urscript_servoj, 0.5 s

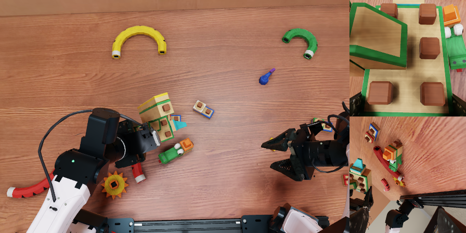R joints -28 73 53 -89 -44 12, 171 -207 185, 13 72 -68, -70 -42 -58, 61. L joints -19 57 39 -37 14 53, 234 123 153, 44 -41 -79, -89 -30 -34, 63. Camera 19 24 908, 34 1 -94, -2 -100 -1
servoj([-0.4860, 1.2772, 0.9256, -1.5496, -0.7730, 0.2129]) # right
rq_move(84) # right
servoj([-0.3369, 1.0014, 0.6847, -0.6498, 0.2503, 0.9241]) # left
rq_move(79) # left

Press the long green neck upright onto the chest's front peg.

servoj([-0.4942, 1.2772, 0.9349, -1.5405, -0.7532, 0.2117]) # right
rq_move(83) # right
servoj([-0.0940, 0.9171, 0.5398, -0.5104, 0.2757, 0.6966]) # left
rq_move(193) # left
